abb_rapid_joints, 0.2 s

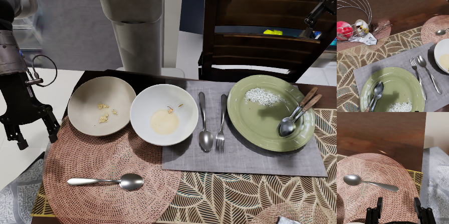R joints -1 23 -9 -129 57 68 -35, 444 -171 155, 73 20 -66, 21 -97 -7, 55. L joints 78 50 -94 -126 -46 60 -57, 261 434 271, 52 -23 -82, -39 -92 1, 71. Camera 585 92 552, -46 3 -89, 1 100 3
T_ROB_R: MoveAbsJ [-0.5,22.6,-9.0,-128.5,56.9,68.1,-35.5], vmax, fine, tool0;
T_ROB_R: g_MoveTo 55.5;
T_ROB_L: MoveAbsJ [78.2,50.1,-94.2,-126.0,-45.6,59.9,-57.5], vmax, fine, tool0;
T_ROB_L: g_MoveTo 70.6;

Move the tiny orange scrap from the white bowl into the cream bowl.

T_ROB_R: MoveAbsJ [5.0,25.8,-15.4,-128.2,77.3,68.0,-53.4], vmax, fine, tool0;
T_ROB_R: g_MoveTo 53.1;
